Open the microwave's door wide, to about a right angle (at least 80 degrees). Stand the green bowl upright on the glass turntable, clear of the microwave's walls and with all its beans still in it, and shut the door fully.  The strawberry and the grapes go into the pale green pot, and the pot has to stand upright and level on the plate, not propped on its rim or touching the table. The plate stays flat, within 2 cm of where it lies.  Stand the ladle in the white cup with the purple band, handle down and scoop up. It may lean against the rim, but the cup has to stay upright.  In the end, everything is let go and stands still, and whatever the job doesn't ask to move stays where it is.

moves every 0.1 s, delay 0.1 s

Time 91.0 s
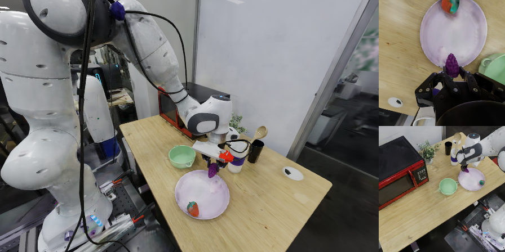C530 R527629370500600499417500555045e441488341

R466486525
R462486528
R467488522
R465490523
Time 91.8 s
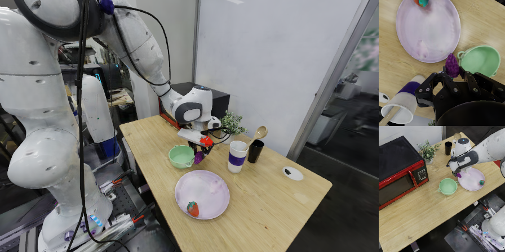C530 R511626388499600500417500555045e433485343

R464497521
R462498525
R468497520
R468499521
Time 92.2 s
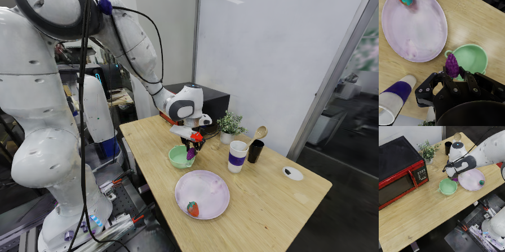C530 R501627396498600499417499555045e430485344

R467500522
R464502525
R466513524
R471521520
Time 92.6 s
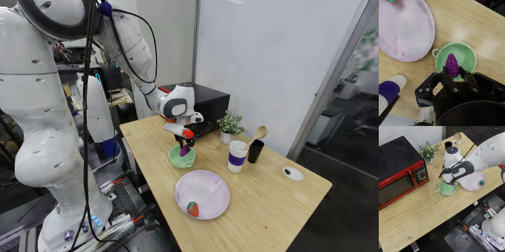C530 R492628404498600499417499555045e429484346

R480522512
R489526506
R496527502
R499525501
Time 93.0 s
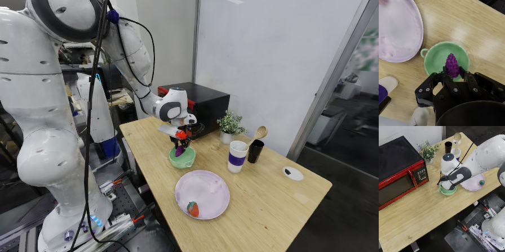C530 R486634408499600499417500555045e430486349

R499523500
R500519500
R501515500
R502510501
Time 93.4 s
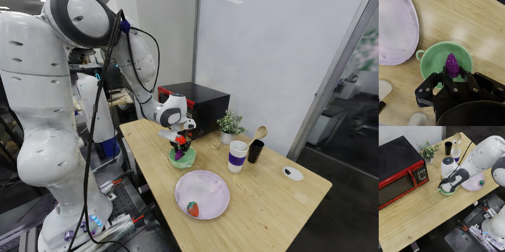C530 R485641407499600499417500555045e434488352

R502509501
R502509502
R502510502
R502509502
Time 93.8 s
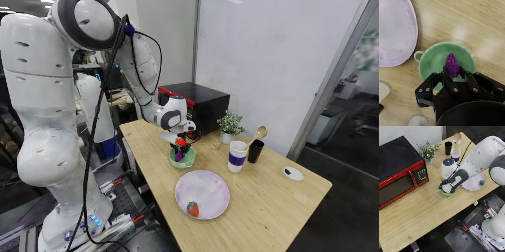C530 R485643407499600499417500555045e436489353

R502506503501500499514
R503504503501500499512
R503503503501501499512
R503503502501501499507
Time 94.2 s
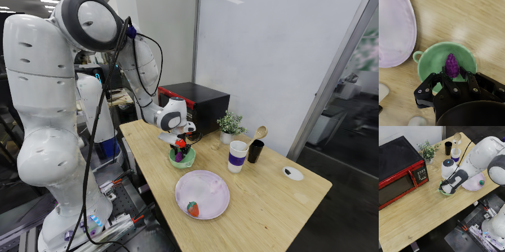C530 R485645407499600499417500555054e437490354

R503502503
R502501502
R501501502
hold
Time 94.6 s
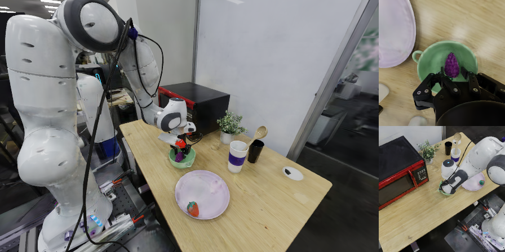C530 R486645408500600500417500556057e437491354

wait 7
R500490499
R500481499
R500461497
R498443494500501501500
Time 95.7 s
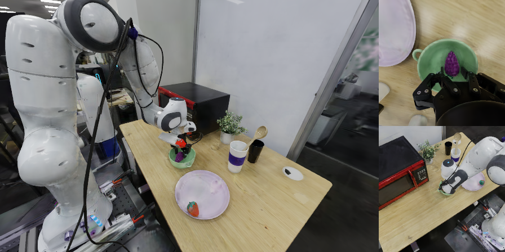C530 R487644408501600500417501556057e436490354

R498443482499507502500
R498449472499512504500
R498466457499517505500
R498482447499522506500
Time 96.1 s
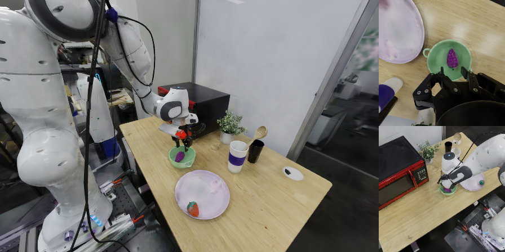C530 R489631406501600500422501562057e429485347

R495492456499517505500
R495496457500519505500
R495496456500521505500
R494495465500517505500
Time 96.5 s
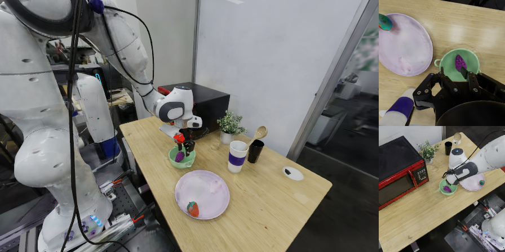C530 R492629394497600499435499576057e426483342

R495494461500518505505
R496493458500521505505
R494493466500517505500
R495493462500519505500
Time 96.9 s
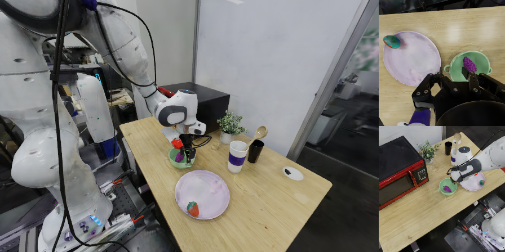C530 R494629383495600499451498587062e425482340

R495493459500521505500
R493493467500517505500
R494493464501519505500
R495493461501521505500
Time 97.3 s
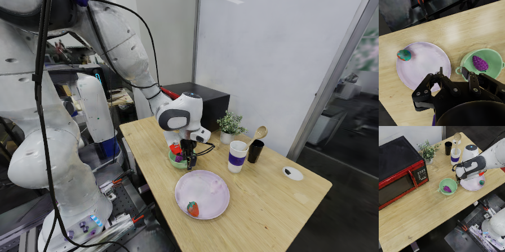C530 R496629373492600499467498594062e425482337

R493494469501517505500
R494494465501519505500
R494494462501521505500
R493494471501517505500
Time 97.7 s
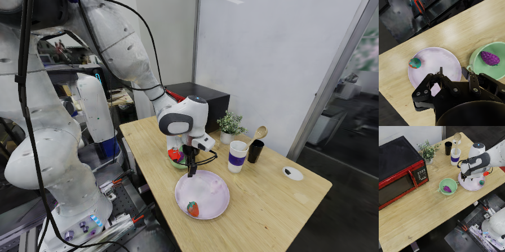C530 R498629363489599501485498599062e425481335

R494494467501519505505
R495493464502521505505
R494493473502517505500
R495493468502519505500
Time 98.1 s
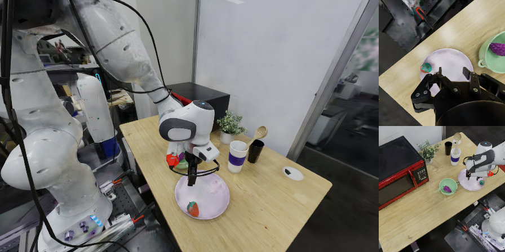C530 R500629352487599502504499600067e426481332

R497493466502521505500
R496493475502517504500
R498493472502518505500
R499493473502519505500
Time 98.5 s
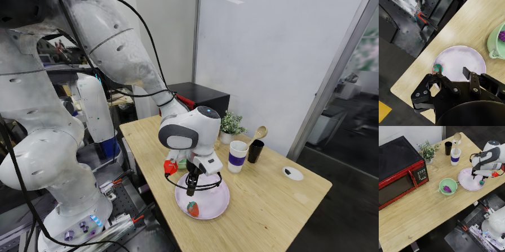C530 R501629341485599504522500597067e426481330

R500493476502517505500
R500499479502515504500
R500504483503513504500
R499508487503512504500
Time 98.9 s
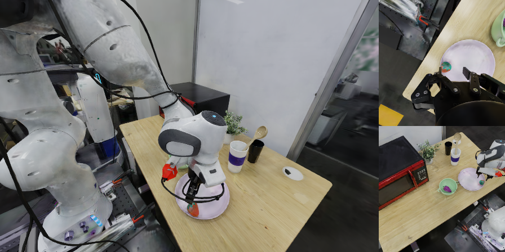C530 R502628333485599506537500593067e427481328

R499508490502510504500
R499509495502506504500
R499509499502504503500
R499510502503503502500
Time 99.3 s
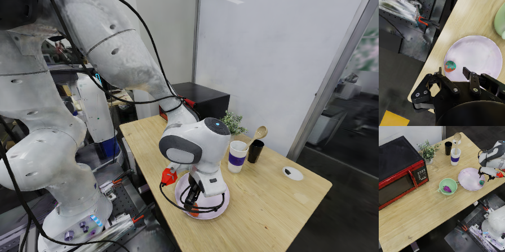C530 R502631329483598507545501589067e430482328

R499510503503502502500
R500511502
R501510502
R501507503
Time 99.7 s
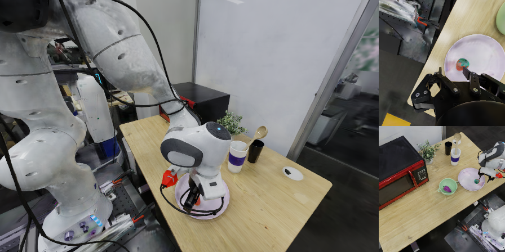C530 R502633329481598507546502589067e432483329

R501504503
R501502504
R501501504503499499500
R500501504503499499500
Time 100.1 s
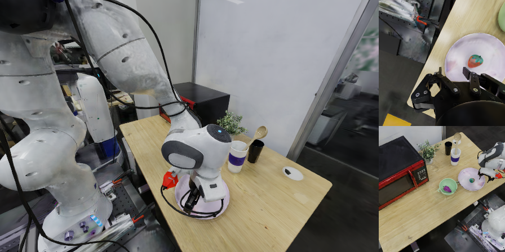C530 R502635329481598507547502588067e434484329

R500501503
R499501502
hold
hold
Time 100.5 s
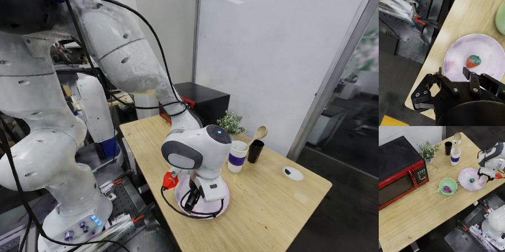C530 R502635330482598509546500589067e434484329

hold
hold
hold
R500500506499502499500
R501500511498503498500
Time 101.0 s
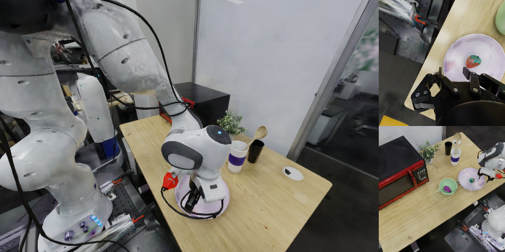C530 R502635330482598510546500589067e434484329

R504500525496507495500
R505499538494511492500
R502499533495509494500
R501498537494510493500
